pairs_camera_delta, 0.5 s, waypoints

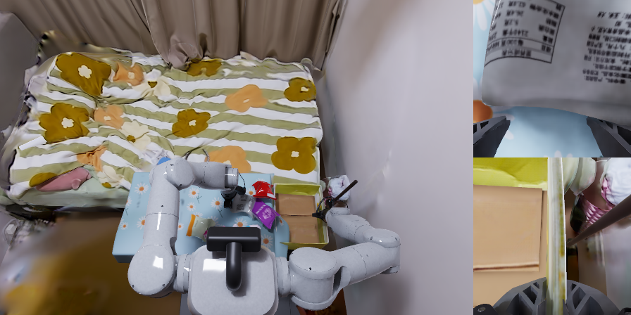R 437 289 1417, 2 9 100, 100 4 -2, 8. L -33 209 1372, 5 51 86, -7 86 -51, 61. Camera 1311, 0 -50 -86

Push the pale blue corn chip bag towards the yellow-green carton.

R: position x=+0 y=+0 z=+0 rotation rx=-0.1 ry=+0.0 rz=+0.0 grip=-8 | L: position x=+9 y=-25 z=+14 rotation rx=+0.4 ry=+1.1 rz=+1.5 grip=+1
